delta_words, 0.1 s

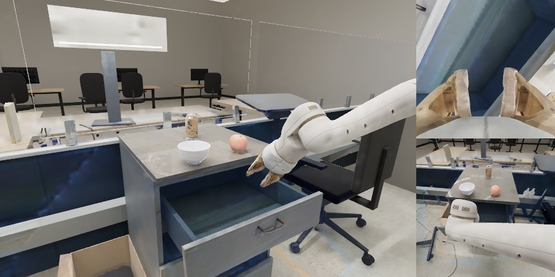R 161 342 700, -39 77 50, -79 -56 25, 45. Camera 350, 0 28 96, 100 -1 0

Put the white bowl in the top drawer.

R left 9 up 8 away 10 ccw 2 tipright 1 open 1
